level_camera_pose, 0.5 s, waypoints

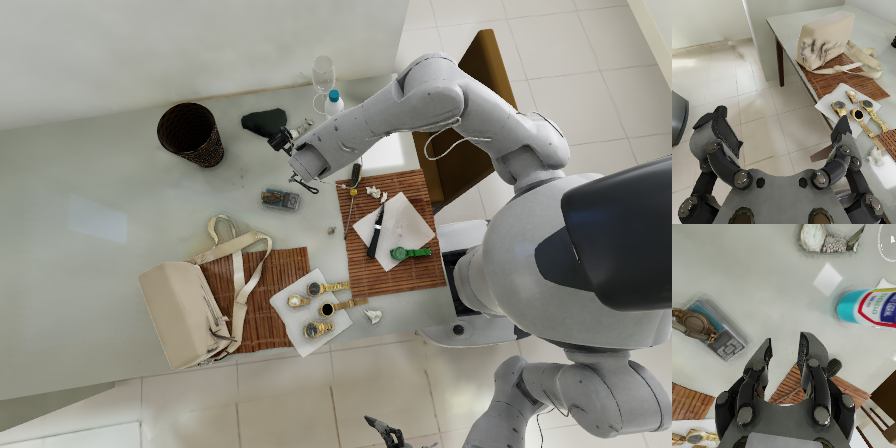R -106 916 429, -18 91 38, 72 -15 68, 34. L 44 773 -322, -95 27 14, 15 1 99, 121. Camera 1021, -1 97 24, 100 1 0
R474729357482591538572485568034 L511693170405527514515501599121

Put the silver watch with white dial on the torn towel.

R468731402496586551585476547027
